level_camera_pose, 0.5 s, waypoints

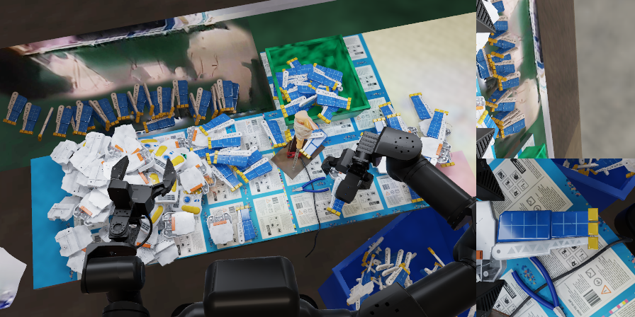R 310 1208 452, 4 100 7, -89 0 46, 95. L -254 1023 455, 8 29 95, 100 -1 -8, 108. Camera 1262, -1 92 40, 100 1 0
R578802363504600507411500546095 L437756364508529595600499492108

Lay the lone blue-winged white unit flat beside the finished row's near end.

R583808372503600508405500533054
